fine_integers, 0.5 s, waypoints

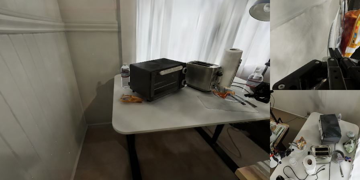R 368 -56 80, 45 78 -43, 18 39 90, 4. Camera -81 684 413, 87 -17 -46, -19 -98 0
36802,-5630,8010,5772,23620,14785,386

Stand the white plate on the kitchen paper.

37701,-6306,4287,5832,23471,14904,26
